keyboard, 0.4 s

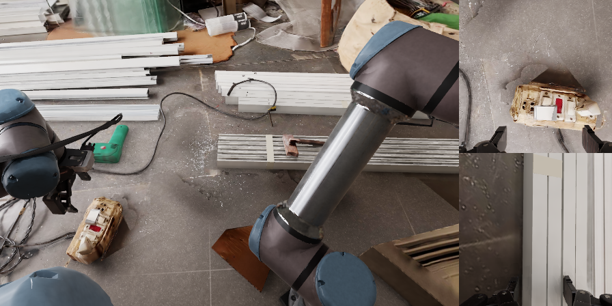R 585 775 811, 2 94 34, 5 -34 94, 56. L -377 657 366, 1 100 0, -6 0 -100, 87. Camera 819, 0 79 61, 100 0 0

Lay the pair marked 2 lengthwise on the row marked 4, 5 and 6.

R> f3 w1 x1 L> x1
